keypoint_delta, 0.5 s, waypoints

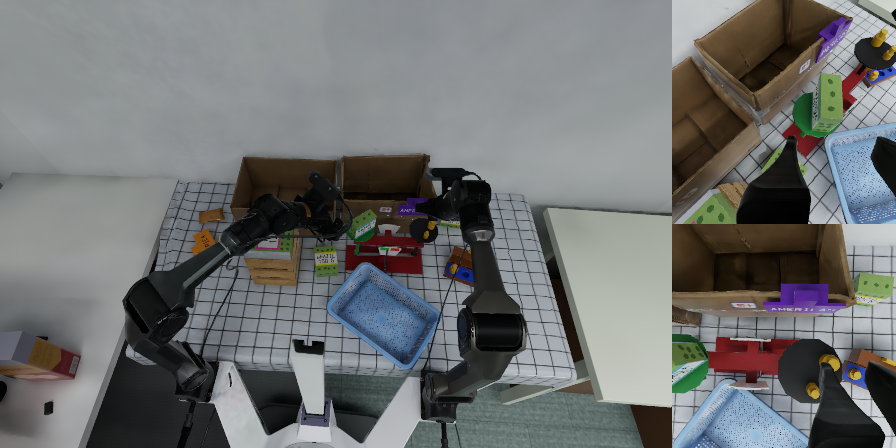R 273 763 528, 0 91 42, 100 0 0, 28. L 8 735 491, 53 72 45, 66 -2 -76, 61. Camera 1026, 1 84 54, 100 -2 0

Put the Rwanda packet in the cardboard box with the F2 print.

R501496497504501498495501498 L550511524491509485508506487
